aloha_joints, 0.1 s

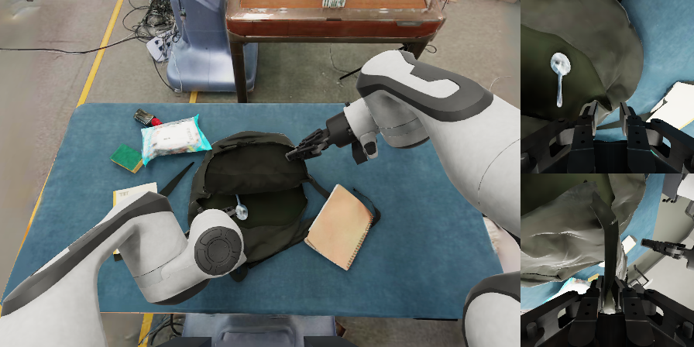R joints -30 21 27 -113 47 106 51, 546 -111 226, -18 82 -55, -76 24 60, 11. L joints 3 -15 -29 -160 39 156 43, 394 108 152, 36 24 -90, -53 85 1, 26. Camera 215 -40 855, 40 2 -91, 0 -100 -2
[0.046, -0.257, -0.499, -2.794, 0.686, 2.721, 0.744, 0.31, -0.526, 0.364, 0.469, -1.974, 0.817, 1.842, 0.898, 0.13]

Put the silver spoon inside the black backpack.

[-0.030, -0.308, -0.386, -2.796, 0.450, 2.617, 0.908, 0.30, -0.559, 0.302, 0.480, -2.134, 0.901, 1.924, 0.699, 0.00]
